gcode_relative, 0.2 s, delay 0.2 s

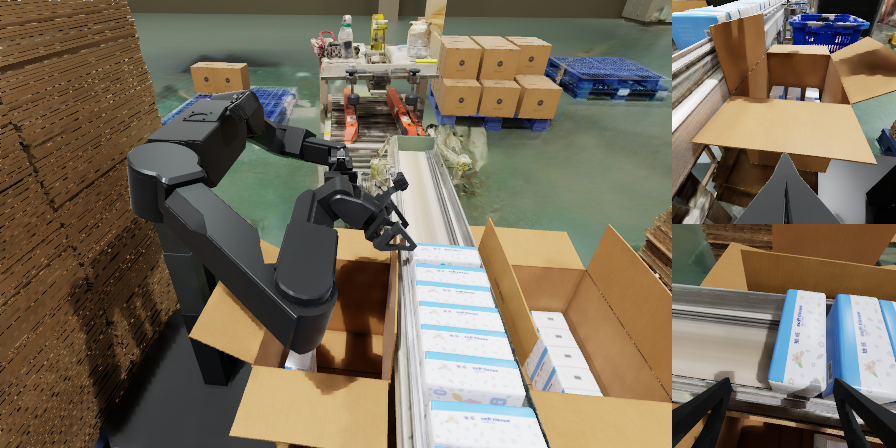R 463 -127 462, 83 9 -54, 14 -99 6, 82. L 296 171 360, 13 -96 -26, -99 -13 0, 0. Camera 386 -788 933, -9 82 -56, 99 11 0

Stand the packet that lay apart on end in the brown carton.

T1 G91 G1 X-1.6 Y-4.1 Z-1.9 A-0.3 B2.2 C-0.4 S82.3
